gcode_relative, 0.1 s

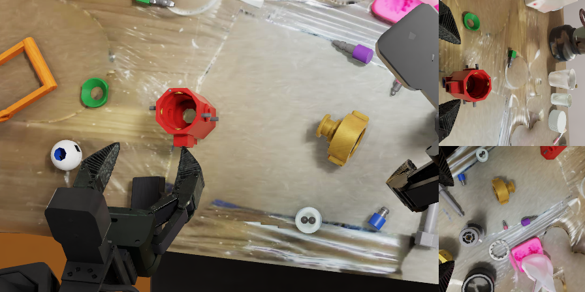R 223 -246 161, 19 17 -97, 64 -77 -1, 95. L 218 81 88, 78 -2 -62, -5 -100 -4, 77. Camera 146 -210 901, 8 25 -96, 2 -97 -25

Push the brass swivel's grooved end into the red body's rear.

T2 G91 G1 X1.6 Y-3.4 Z-3.2 A-0.1 B-0.6 C0.2 S76.7
